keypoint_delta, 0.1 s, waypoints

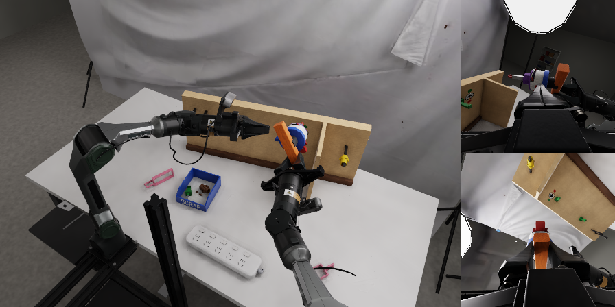R 167 658 642, 26 4 97, -80 56 19, 26. L 90 629 733, 98 -5 -18, -18 -37 -91, 0. Camera 1018, 0 70 71, 100 0 0

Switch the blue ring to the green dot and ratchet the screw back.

R501500500478515505519485495 L521499493501500501501500501
